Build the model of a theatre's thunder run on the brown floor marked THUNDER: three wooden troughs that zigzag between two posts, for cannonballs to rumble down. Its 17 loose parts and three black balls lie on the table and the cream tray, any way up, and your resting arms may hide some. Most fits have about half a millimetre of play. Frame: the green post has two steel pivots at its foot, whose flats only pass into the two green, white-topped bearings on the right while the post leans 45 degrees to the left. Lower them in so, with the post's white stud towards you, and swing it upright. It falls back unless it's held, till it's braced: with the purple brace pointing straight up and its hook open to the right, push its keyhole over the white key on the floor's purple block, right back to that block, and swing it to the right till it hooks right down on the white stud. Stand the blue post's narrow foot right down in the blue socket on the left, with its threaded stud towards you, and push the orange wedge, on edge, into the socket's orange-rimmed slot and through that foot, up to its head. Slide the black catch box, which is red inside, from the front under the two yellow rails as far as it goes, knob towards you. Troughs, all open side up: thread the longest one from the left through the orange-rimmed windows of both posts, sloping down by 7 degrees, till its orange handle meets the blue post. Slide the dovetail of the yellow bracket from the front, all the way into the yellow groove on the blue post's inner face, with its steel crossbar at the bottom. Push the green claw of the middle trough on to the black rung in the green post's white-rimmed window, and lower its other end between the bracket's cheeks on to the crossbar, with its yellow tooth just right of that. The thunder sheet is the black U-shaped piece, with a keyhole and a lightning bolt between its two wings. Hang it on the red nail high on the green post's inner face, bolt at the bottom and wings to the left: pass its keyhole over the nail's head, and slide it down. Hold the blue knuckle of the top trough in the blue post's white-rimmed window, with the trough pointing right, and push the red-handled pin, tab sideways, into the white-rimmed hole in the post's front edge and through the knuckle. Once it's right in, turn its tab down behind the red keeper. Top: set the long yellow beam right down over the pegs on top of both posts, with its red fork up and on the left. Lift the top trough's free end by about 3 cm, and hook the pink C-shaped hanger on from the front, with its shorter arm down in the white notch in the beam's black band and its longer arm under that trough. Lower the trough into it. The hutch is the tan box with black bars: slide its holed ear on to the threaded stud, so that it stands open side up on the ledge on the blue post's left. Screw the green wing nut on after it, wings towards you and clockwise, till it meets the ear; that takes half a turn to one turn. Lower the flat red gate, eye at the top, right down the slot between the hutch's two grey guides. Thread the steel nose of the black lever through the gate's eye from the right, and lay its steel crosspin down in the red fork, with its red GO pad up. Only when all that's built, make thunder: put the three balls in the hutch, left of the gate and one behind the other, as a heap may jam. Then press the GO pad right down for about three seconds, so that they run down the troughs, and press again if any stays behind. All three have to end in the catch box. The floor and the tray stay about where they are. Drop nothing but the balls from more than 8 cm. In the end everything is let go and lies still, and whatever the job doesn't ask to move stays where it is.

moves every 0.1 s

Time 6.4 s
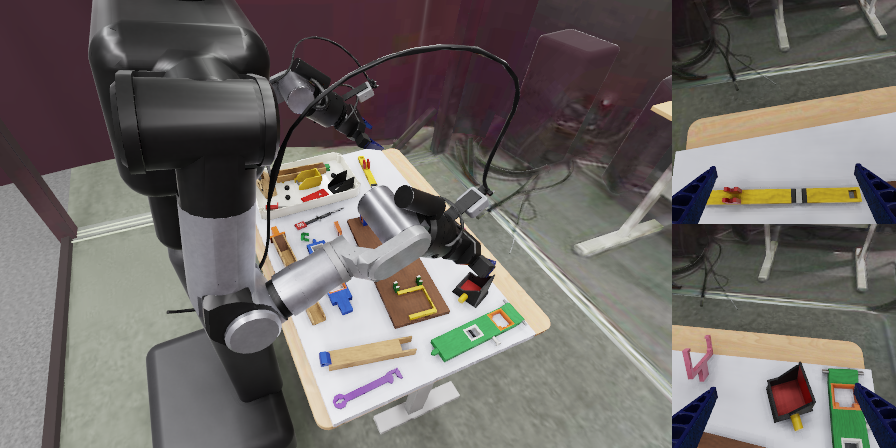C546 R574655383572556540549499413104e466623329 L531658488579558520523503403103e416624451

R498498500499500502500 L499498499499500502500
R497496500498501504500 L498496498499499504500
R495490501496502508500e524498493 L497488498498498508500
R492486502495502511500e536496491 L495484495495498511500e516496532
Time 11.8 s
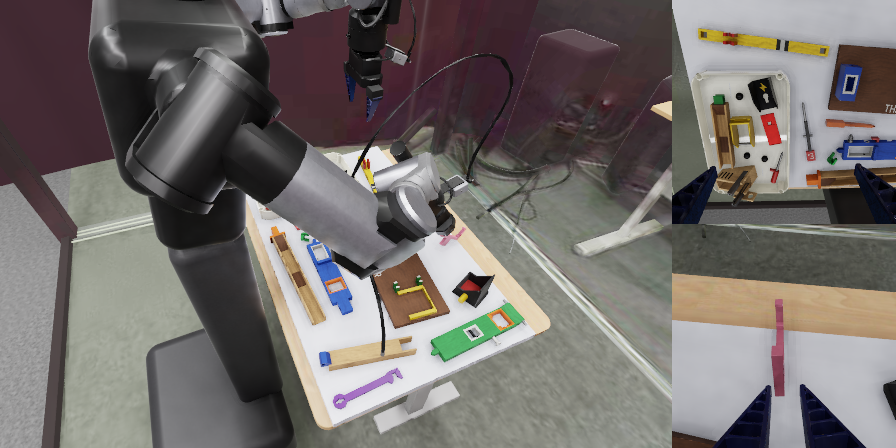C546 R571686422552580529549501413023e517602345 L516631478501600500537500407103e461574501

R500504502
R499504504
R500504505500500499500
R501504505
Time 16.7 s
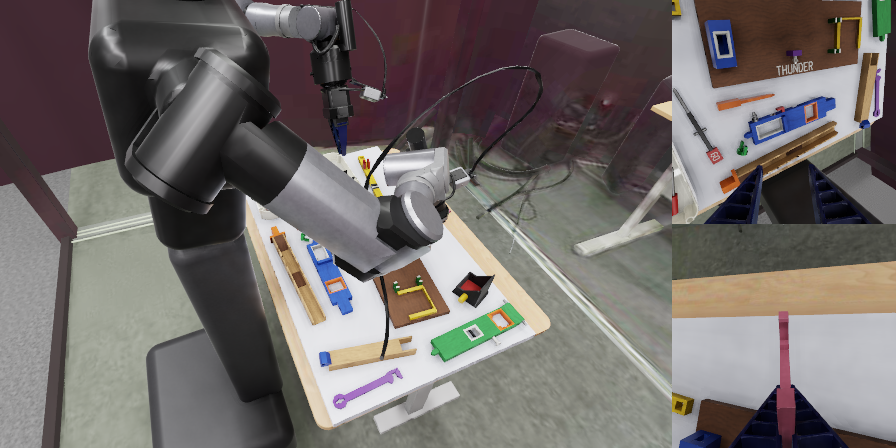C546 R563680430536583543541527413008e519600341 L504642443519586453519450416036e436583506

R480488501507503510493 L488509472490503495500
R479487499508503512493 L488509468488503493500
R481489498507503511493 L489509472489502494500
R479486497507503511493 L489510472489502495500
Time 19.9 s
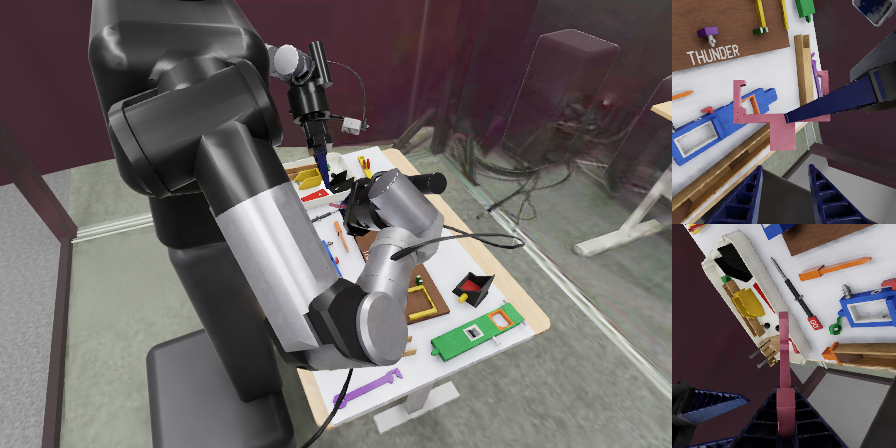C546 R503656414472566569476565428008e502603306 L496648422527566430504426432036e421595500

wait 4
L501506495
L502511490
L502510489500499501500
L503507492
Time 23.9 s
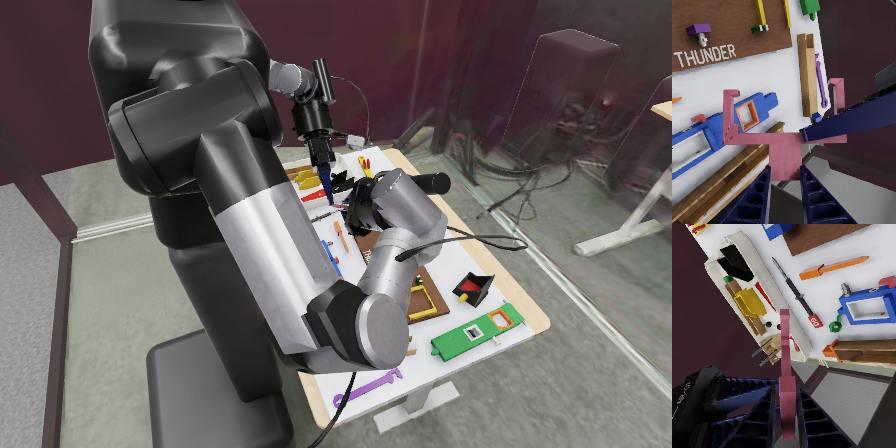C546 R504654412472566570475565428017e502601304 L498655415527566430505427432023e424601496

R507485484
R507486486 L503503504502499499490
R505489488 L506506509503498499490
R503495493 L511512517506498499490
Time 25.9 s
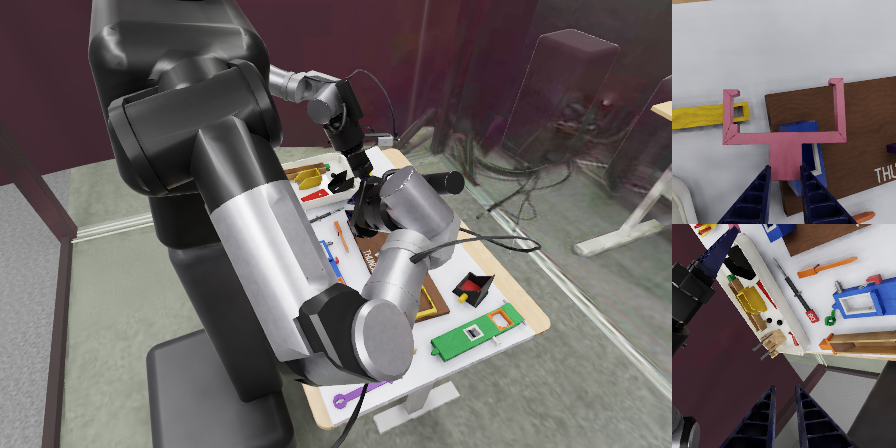C546 R506649407472566570476565428017e502597299 L527684457546587482513473405023e437605490

L516517523509497499490
L517517524509497499490
L517518524510497499490
L516517522509497499490
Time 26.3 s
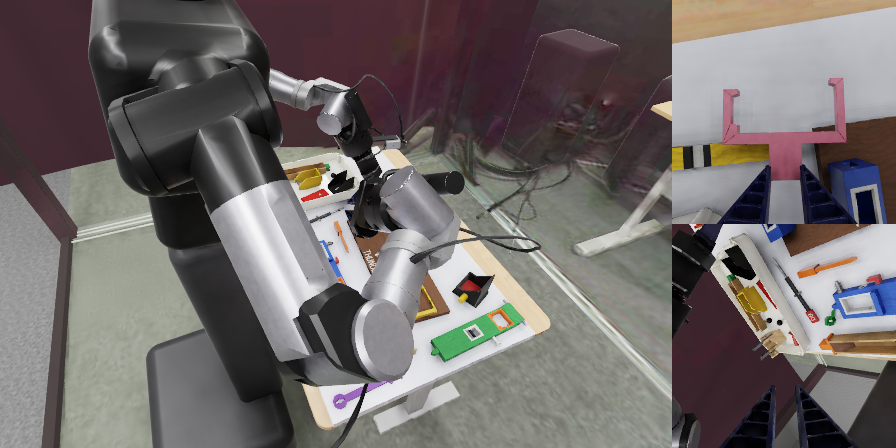C546 R506649407472566570476565428017e502597299 L534691467548588496517486402023e443607487

L509511512505498500490
L507508511505498500490
L508508511505499499490
L508509510504499500490
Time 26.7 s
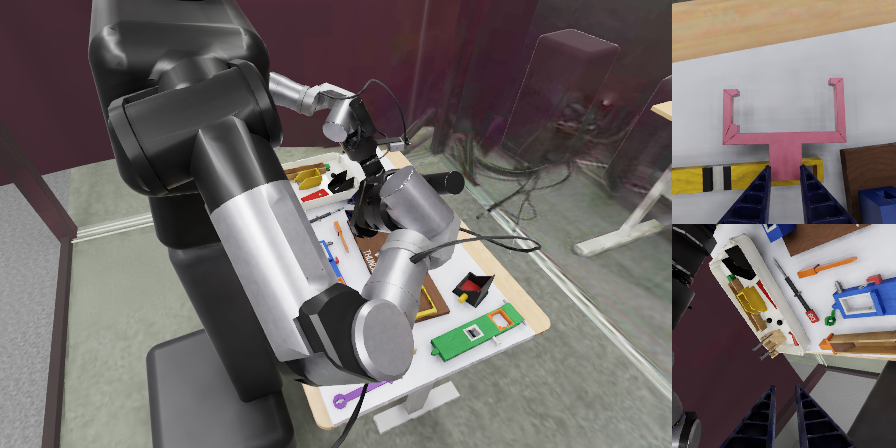C546 R506649407472566570476565428017e502597299 L537694472549587503519493402023e446608484

L506507510504499500490
L506505507503499500490
L504505505503499500490
L503502502e501504494
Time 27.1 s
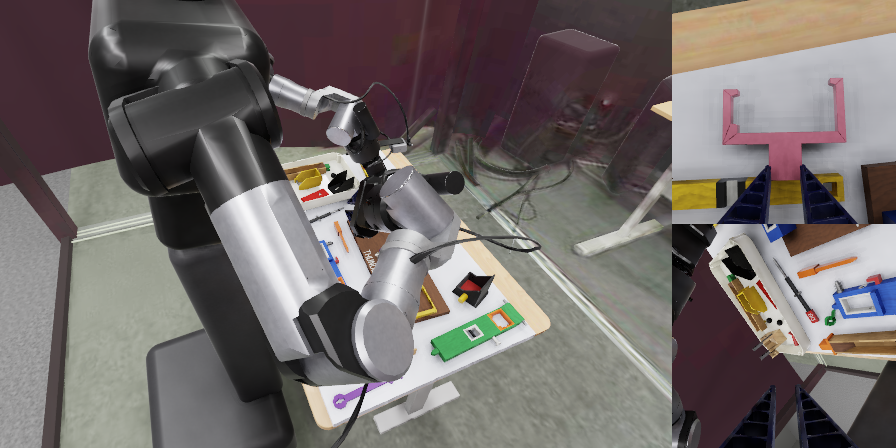C546 R506649407472566570476565428017e502597299 L540696475549587508520497402023e448609482

L503502502
L502504504501499500490
L503504505
L505503503502500500490
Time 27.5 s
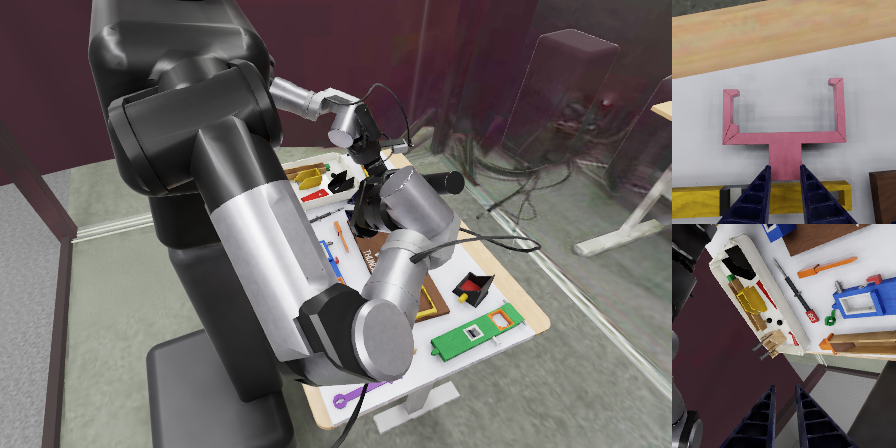C546 R506649407472566570476565428017e502597299 L541697476549587509521499402023e449609481

L503502503
hold
hold
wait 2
L500502499
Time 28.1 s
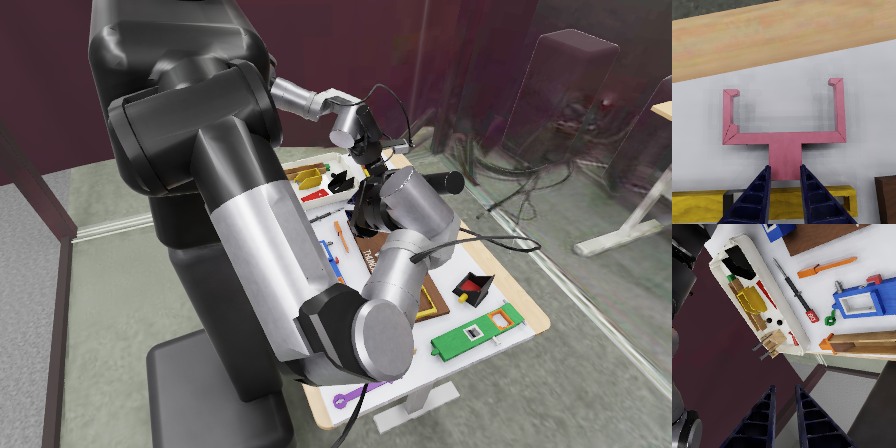C546 R506649407472566570476565428017e502597299 L541698477549587510521500402023e450609480

L500504499
L500506500
L500507500
L500505500
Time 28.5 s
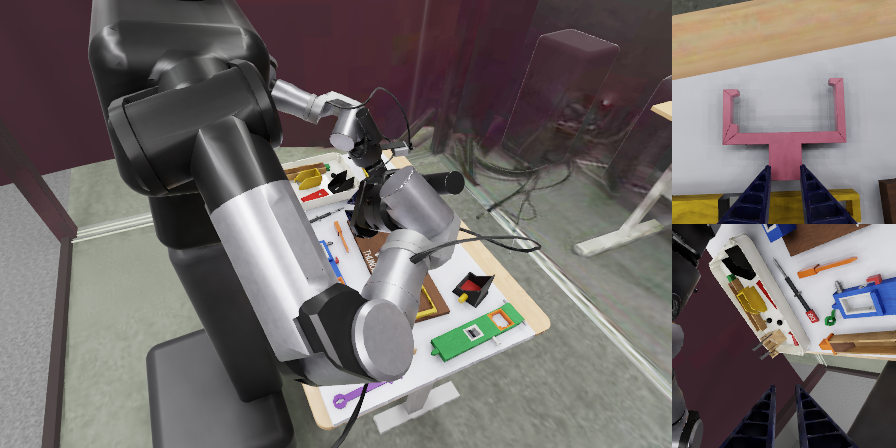C546 R506649407472566570476565428017e502597299 L541700477549587510521500402023e450610479

L500505500
L500506500
L500505499
L500504500
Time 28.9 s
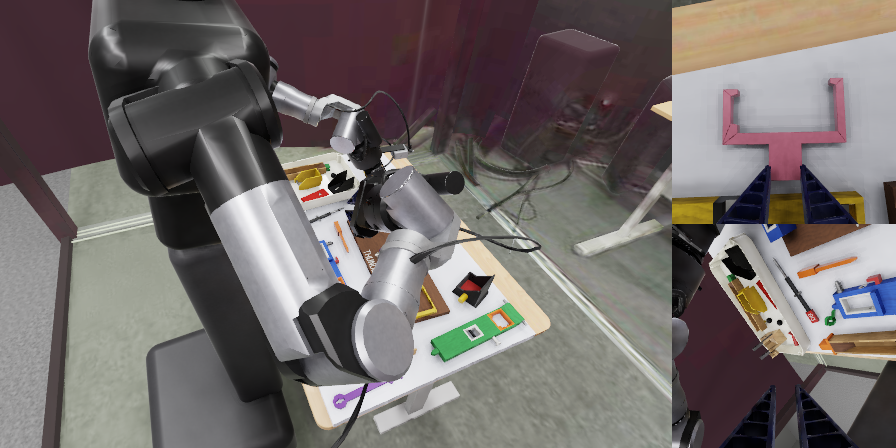C546 R506649407472566570476565428017e502597299 L541702477549587510521500402023e451610478

L501503500
L500503500
hold
hold
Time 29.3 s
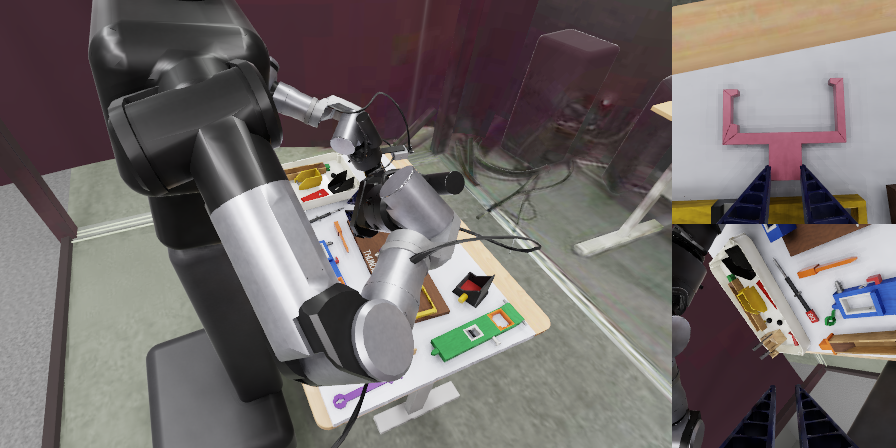C546 R506649407472566570476565428017e502597299 L541703477549587510521500402023e451610478

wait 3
L499500500500500500514
L499500500500500500508
L500500500500500500506
hold
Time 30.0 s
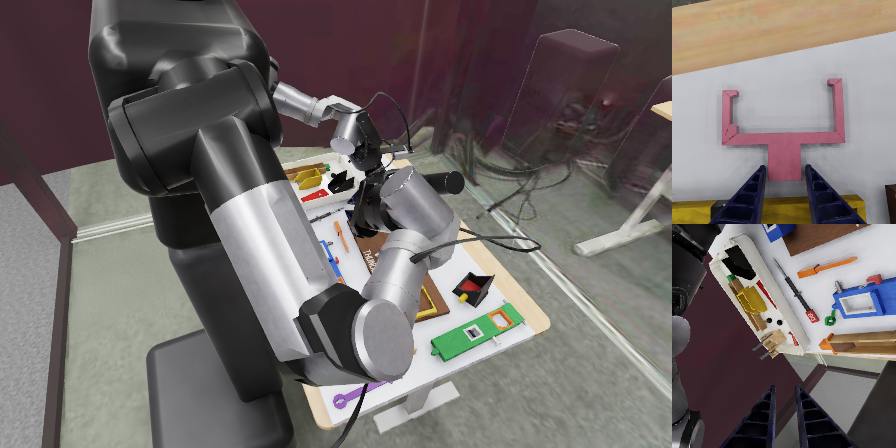C546 R506649407472566570476565428017e502597299 L541703477549587510521500402031e451610478

hold
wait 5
R505503497499499498540 L497495499
R510506493498499496540 L494491499
R521512488496498493537 L491487500
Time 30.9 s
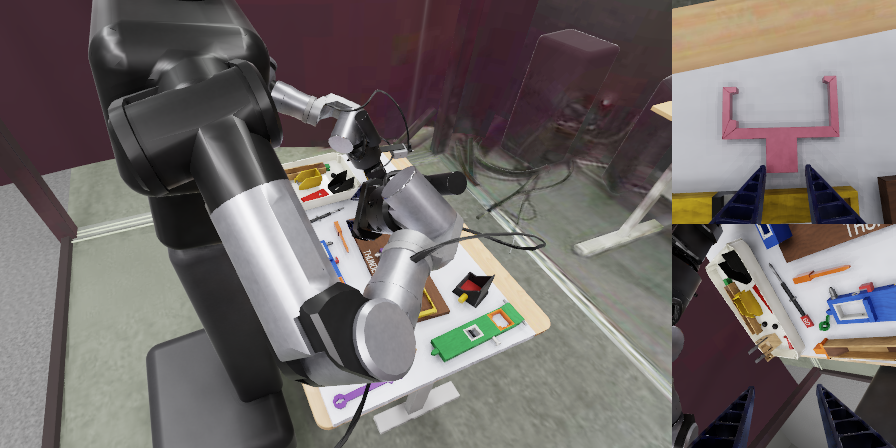C546 R509651404473568568480565427054e503596299 L540700476549587510521500402031e450610479

R527516484494497491518 L491486500
R525514485495498492507 L493488499
R523514485495498492500 L494491500
R526517483494497491500 L494492501
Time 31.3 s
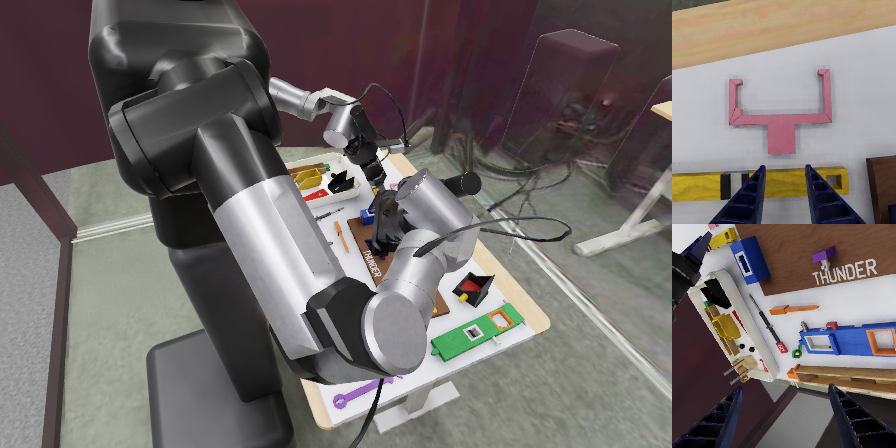C546 R519656398480576561490561421066e505594299 L537696475549587510520500402031e446610482

R528517482494496490500 L495492501
R517511488496498494500 L497495501
R517511488496498495500 L498498502
R523515484494497493500 L498499503
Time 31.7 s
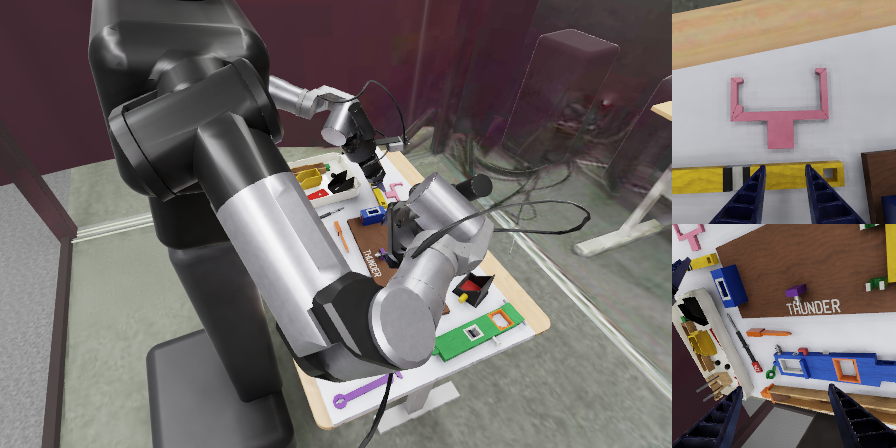C546 R527662392485582555500556417066e507592300 L537694475549587510520500402031e445609483

R529518481493497491500 L498500503
R517511489496498494500 L499500503
R517511488495498495500 L499500502
R524515485494496493500 L499500502
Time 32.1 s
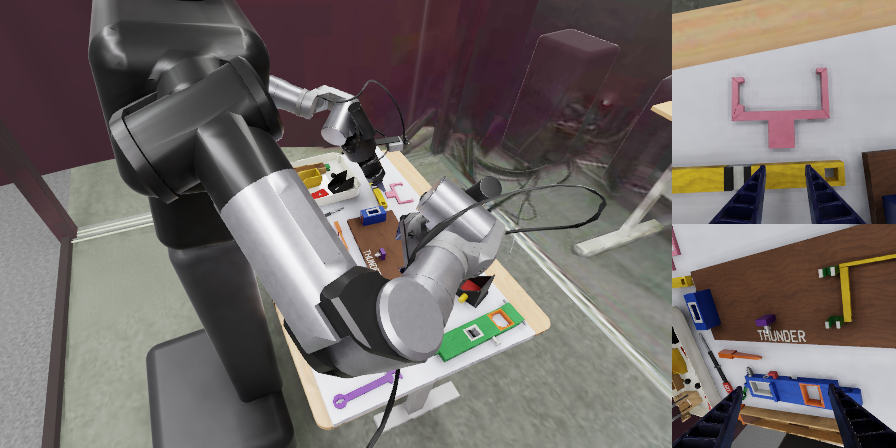C546 R536667386491587548509549413066e509591301 L537694475549587510520500402031e445609483

R529517482493496491500 L499500502
R517511489495498495500 L499500502
R516511489495497495500e502504506 L499500502
R523515485494495493500e503505508 L499500502
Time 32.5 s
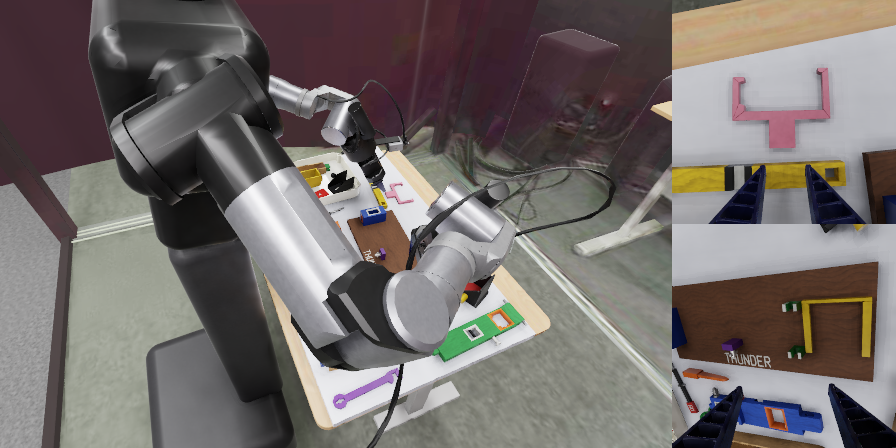C546 R545673380497591540518540410066e511591303 L537694475549587510521500402031e445609483

R529516482493496492500 L499500502
R518510489495498495500
R516511490495497496500
R523515486493496494500
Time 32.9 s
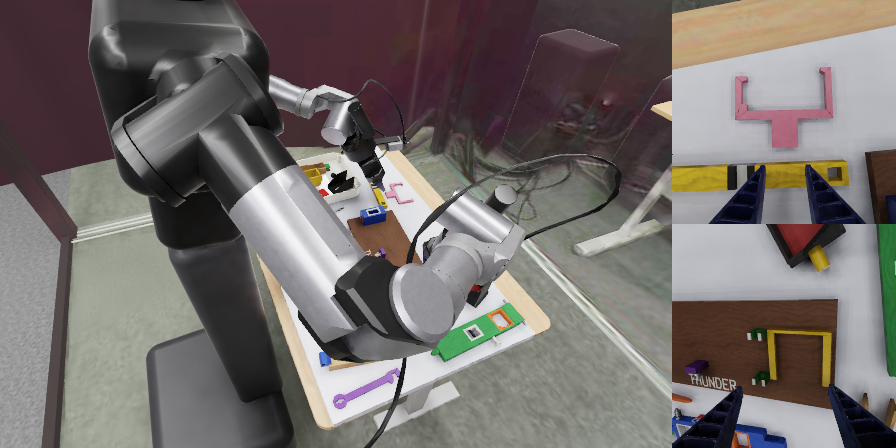C546 R553678374503595532526531408066e513592306 L536694476549587510521500402031e445609483

R528517481492496493500
R517510489495497495500
R518510489495497495500
R523514486493496494500
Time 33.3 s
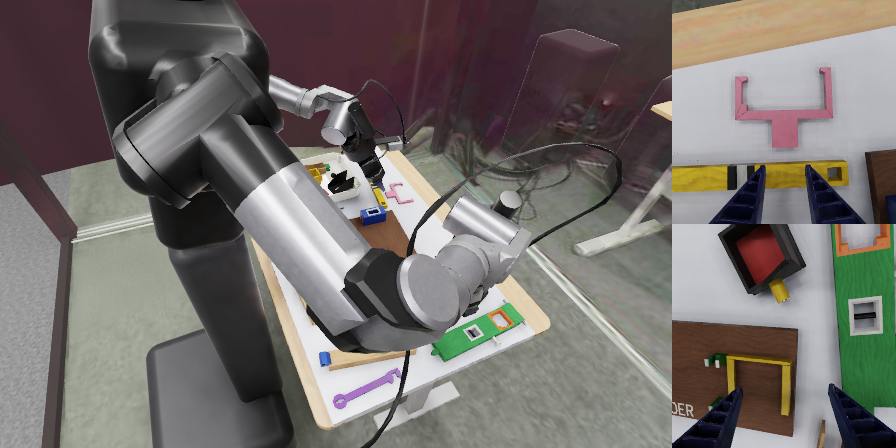C546 R562683368510597524533520408066e515592309 L536694476549587510521500402031e445609483

R527517483492496494500
R517511489495497496500
R515509491496498497500
R515509490495497496500
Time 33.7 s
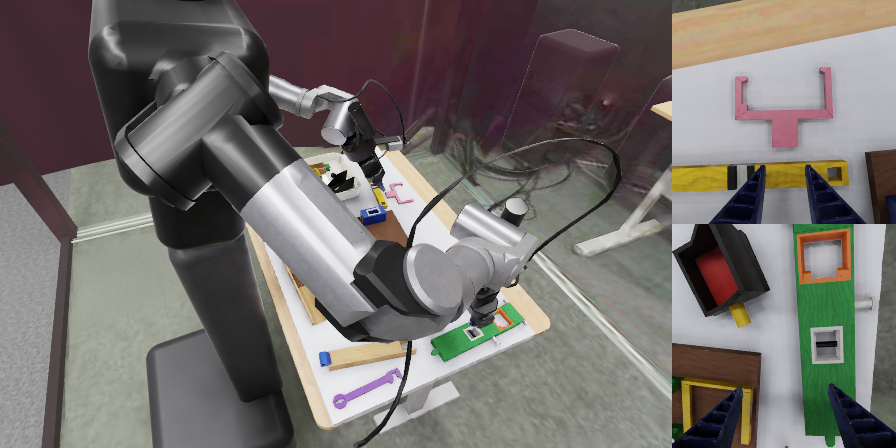C546 R570688362515597517538510408066e517593313 L536694476549587510521500402031e445609483

R515509491495498496500
R512507493496498497500
R510506495497498498500
R508505495498499498500
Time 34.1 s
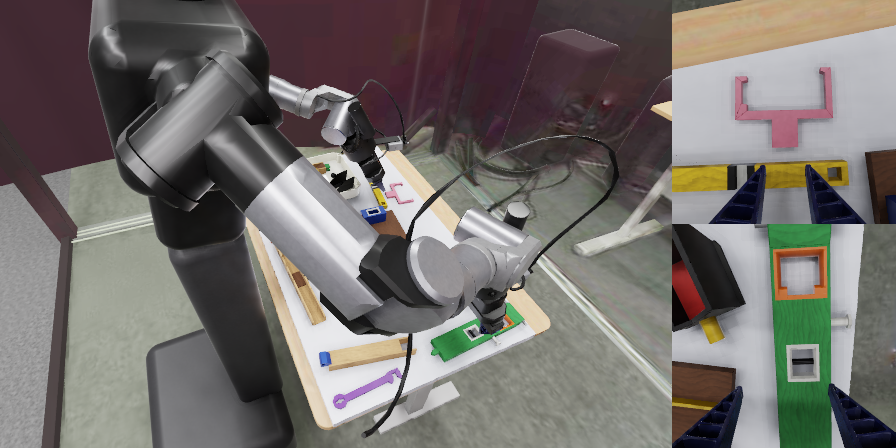C546 R574691359518598512541504409066e518593316 L536694476549587510521500402031e445609483

R507504496498499499500
R506503497498499499500
R506503498498499499500
R505503497
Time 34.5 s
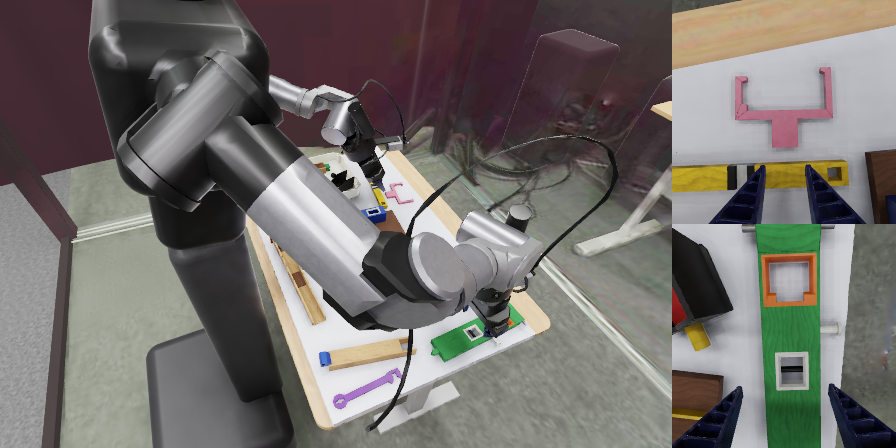C546 R576692358519598510542501409066e519594317 L536694476549587510521500402031e445609483

R506503497499499498500
R504502498
hold
hold
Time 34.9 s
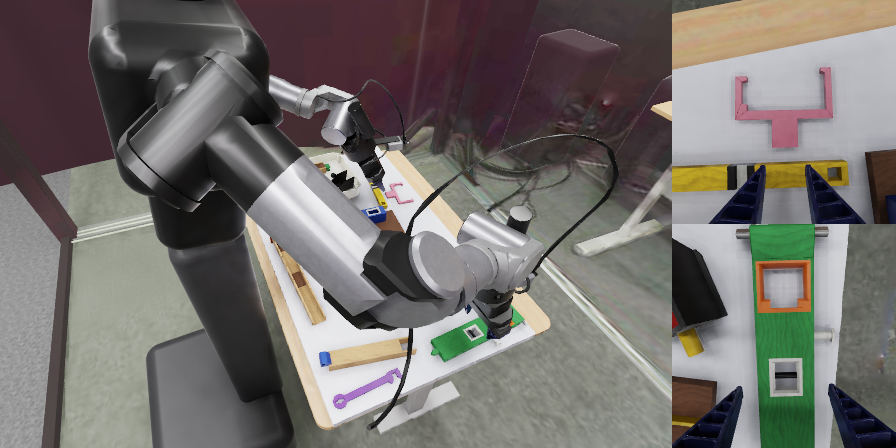C546 R578692357520597510543500409066e519594318 L536694476549587510521500402031e445609483

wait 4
R501508501
R503514501
R503514501499500501500
R504510501
